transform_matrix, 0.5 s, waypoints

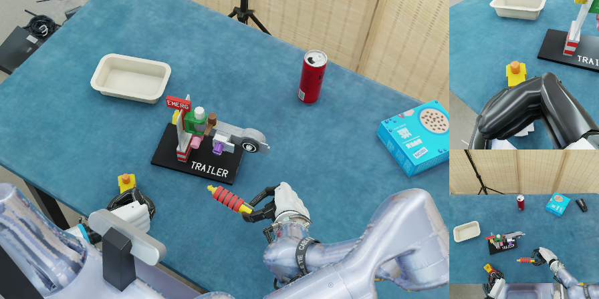R 317 -64 160, -20 91 -37, 94 7 -34, 21, tips -22 95 111, -42 112 137, -31 76 72, -48 78 65, -63 79 55. L 242 182 76, 62 49 -62, 59 -80 -4, 39, tips 11 92 119, 31 123 141, 28 79 84, 44 75 72, 59 76 62. Camera -125 -304 1135, 46 31 -83, 55 -83 0
right matrix: 0.281 0.938 -0.203 0.317 0.420 0.070 0.905 -0.064 0.863 -0.339 -0.374 0.160; gripper: 0.021; thumb: -0.022 0.095 0.111; index: -0.042 0.112 0.137; middle: -0.031 0.076 0.072; ring: -0.048 0.078 0.065; little: -0.063 0.079 0.055
left matrix: 0.518 0.592 0.617 0.242 0.340 -0.805 0.487 0.182 0.785 -0.042 -0.618 0.076; gripper: 0.039; thumb: 0.011 0.092 0.119; index: 0.031 0.123 0.141; middle: 0.028 0.079 0.084; ring: 0.044 0.075 0.072; little: 0.059 0.076 0.062

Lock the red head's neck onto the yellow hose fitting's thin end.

right matrix: 0.281 0.938 -0.202 0.317 0.419 0.069 0.905 -0.064 0.863 -0.339 -0.374 0.160; gripper: 0.000
left matrix: 0.526 0.674 0.519 0.256 0.476 -0.739 0.476 0.208 0.705 -0.003 -0.709 0.028; gripper: 0.047; index: 0.031 0.122 0.141
